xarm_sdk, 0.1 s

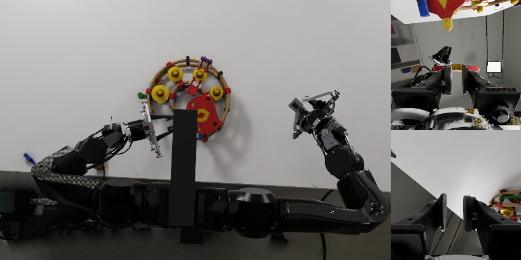R 319 -306 198, 65 23 -73, -68 60 -41, 23. L 238 47 190, 34 -94 -9, 93 33 14, 16. Camera 10 -17 1560, 15 1 -99, 7 -100 0
right.set_servo_cartesian([318.5, -306.5, 198.4, -150.5, 33.3, -114.2])
right.set_gripper_position(229)
left.set_servo_cartesian([237.7, 47.1, 189.7, 121.9, 80.4, 51.7])
left.set_gripper_position(159)

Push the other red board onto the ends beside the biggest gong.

right.set_servo_cartesian([304.6, -305.4, 184.1, -150.9, 31.5, -108.4])
right.set_gripper_position(232)
left.set_servo_cartesian([237.8, 47.0, 189.8, 122.1, 80.5, 51.9])
left.set_gripper_position(0)
